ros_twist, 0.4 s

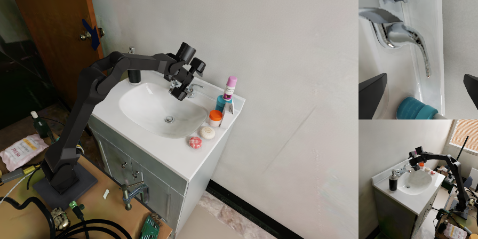R 607 -106 103, 75 -13 -64, 63 -16 76, 86. Camera -51 -436 574, 62 37 -69, 58 -81 9

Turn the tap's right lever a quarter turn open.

twist: {linear: {x: 0.009, y: -0.008, z: -0.013}, angular: {x: -0.05, y: 0.02, z: 0.05}}
gripper: {position: 0.086}
